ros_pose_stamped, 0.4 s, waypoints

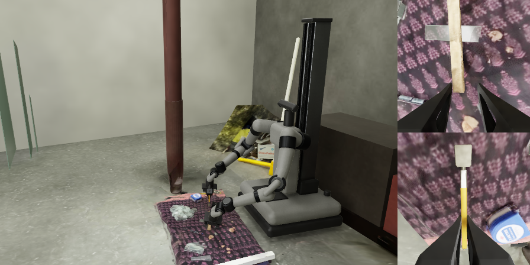R 392 -275 36, 1 -4 -100, 96 -27 2, 8. L 476 63 30, 0 -42 -91, -92 36 -16, 42. Camera 967 1696 1116, -24 -93 -29, -97 25 0
right_pose: {position: {x: 0.3922, y: -0.2750, z: 0.0357}, orientation: {x: 0.797, y: 0.603, z: -0.008, w: 0.017}}
right_gripper: {position: 0.0077}
left_pose: {position: {x: 0.4761, y: 0.0630, z: 0.0296}, orientation: {x: 0.537, y: -0.816, z: 0.179, w: 0.120}}
left_gripper: {position: 0.0418}

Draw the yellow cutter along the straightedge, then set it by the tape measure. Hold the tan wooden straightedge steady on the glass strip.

right_pose: {position: {x: 0.3861, y: -0.2704, z: 0.0165}, orientation: {x: 0.795, y: 0.607, z: -0.006, w: 0.007}}
right_gripper: {position: 0.0000}
left_pose: {position: {x: 0.4794, y: 0.0848, z: 0.0916}, orientation: {x: 0.537, y: -0.815, z: 0.190, w: 0.110}}
left_gripper: {position: 0.0428}
